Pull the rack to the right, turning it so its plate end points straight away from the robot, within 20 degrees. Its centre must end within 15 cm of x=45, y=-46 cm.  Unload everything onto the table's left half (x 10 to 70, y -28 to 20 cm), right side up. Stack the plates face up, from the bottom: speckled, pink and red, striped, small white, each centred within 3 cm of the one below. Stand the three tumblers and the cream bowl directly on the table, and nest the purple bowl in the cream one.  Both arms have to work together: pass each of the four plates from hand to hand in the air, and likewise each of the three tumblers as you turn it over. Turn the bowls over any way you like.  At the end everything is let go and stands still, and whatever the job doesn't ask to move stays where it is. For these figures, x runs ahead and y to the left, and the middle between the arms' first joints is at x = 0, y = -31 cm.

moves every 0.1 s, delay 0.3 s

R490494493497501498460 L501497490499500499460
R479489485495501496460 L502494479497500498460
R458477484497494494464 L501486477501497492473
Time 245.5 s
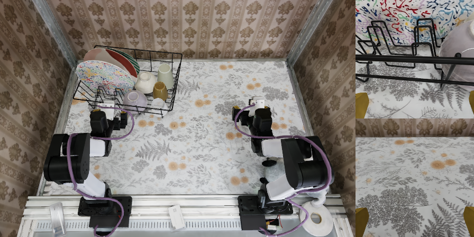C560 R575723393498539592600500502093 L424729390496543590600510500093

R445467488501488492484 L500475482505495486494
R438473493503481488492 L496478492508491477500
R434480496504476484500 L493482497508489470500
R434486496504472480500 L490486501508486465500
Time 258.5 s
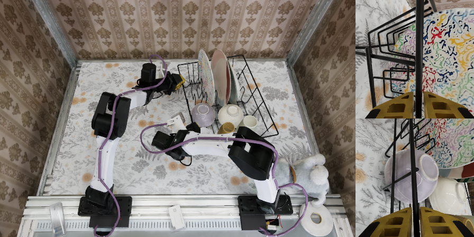C560 R516721369534546582571430510005 L506721425587527541527404507004

R490504498499500508496 L502500499
R491504498499500508496 L502500499
R491504498499500508496 L502500499
R491504498499500508496 L502500499
R491504498499500508496 L502500499
R491504498499500508496 L502500499
R491504498499500508496 L502500499
R491505498499500508496 L502500499
R491504498499500508496 L502500499
R491504498499500508496 L502500499
R491504498499500508496
R491504498499500508496
R491504498499500508496
R491504498499500508536 L501500499500500501540
R491504498499500508536 L501500499500500501540
R490498496500498506524 L493498499498498500527
R496485499504498500500 L473497507495493499500
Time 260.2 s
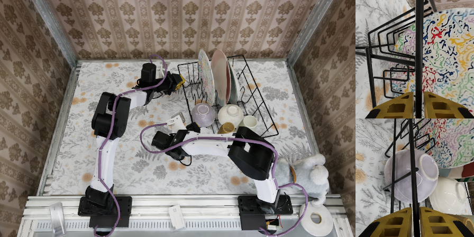C560 R515721369533547582572431510011 L506721425587527541527404506010

R489471496505496505500 L454493506493489499500
R481457493507494510500 L444490499492487499500
R479440497508493519500 L438474489493485497500
R480425503510494527500 L437454485496483496500
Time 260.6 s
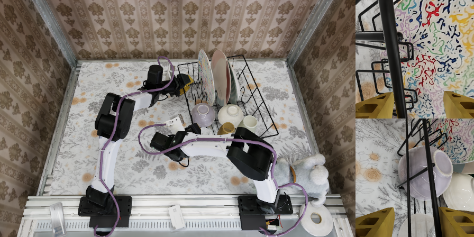C560 R512724367530551581578438511041 L512722420589528537530405501043

R501420521511495532500 L437438477497481493520
R526425536511497532500 L437432471496478492520
R555437547512499525500 L436435465493477490511
R568445552514499520500 L437439463492476490500
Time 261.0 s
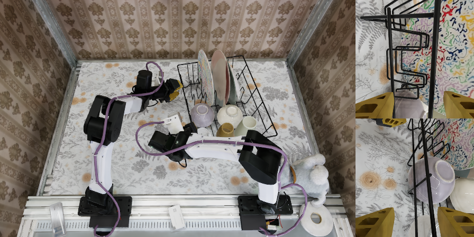C560 R505714365514554583589456514041 L500720413585532541531405510048

R562457546513500511500 L437446461489476490500
R553466540512500505500 L437453458486476490500
R536478532509501498500 L437456456485476489500
R528489524506502493500 L437458456486476488500
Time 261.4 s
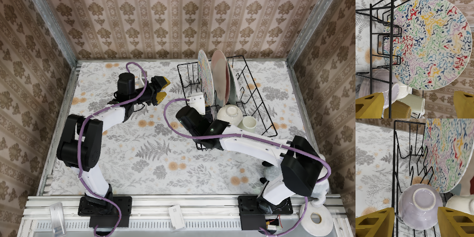C560 R520700378500551586599486509041 L486699399581527553524404512063

R519490515505502492500 L446465465488478488500
R516492511504503492500 L454471475489479489500
R515492508503503493500 L472489494489484491500
R516489507504503493500 L484501507490487492500
